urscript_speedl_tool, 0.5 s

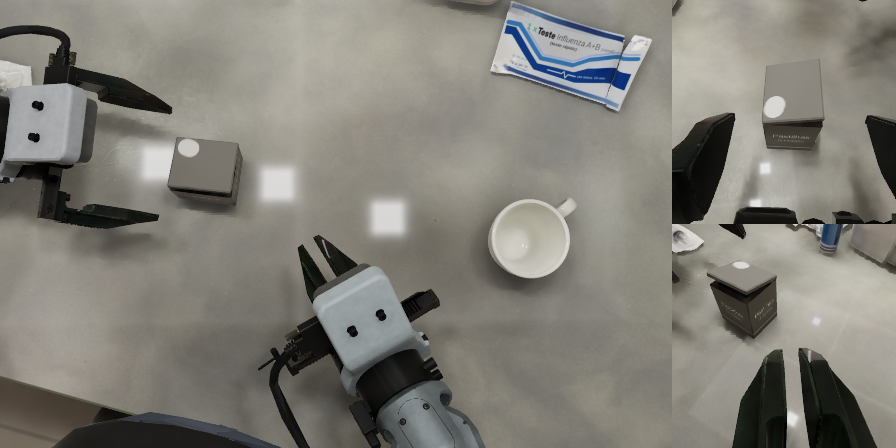R 16 624 34, -45 45 77, 87 3 49, 8. L -108 634 103, 87 49 -11, -12 -1 -99, 77. Camera 710, 5 99 9, 100 -5 0

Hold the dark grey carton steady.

speedl(in_tool([-0.009, -0.058, 0.038, 0.07, 0.02, -0.06]), a=5) # right
rq_move(255) # right
speedl(in_tool([0.001, -0.001, 0.000, 0.00, 0.01, 0.00]), a=5) # left
rq_move(18) # left
